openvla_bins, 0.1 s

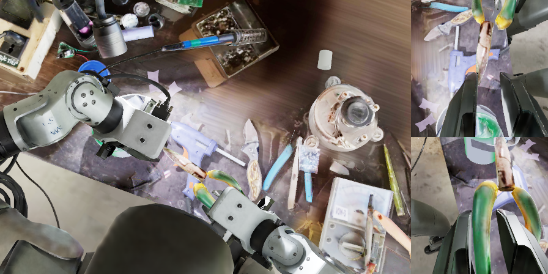R 12 98 901, -64 -35 68, 60 -78 16, 21. L -70 20 874, 54 44 72, -48 86 -16, 19. Camera 1017, 0 -15 -99

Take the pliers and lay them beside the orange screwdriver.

127 127 127 128 128 127 0 129 128 128 128 128 129 58
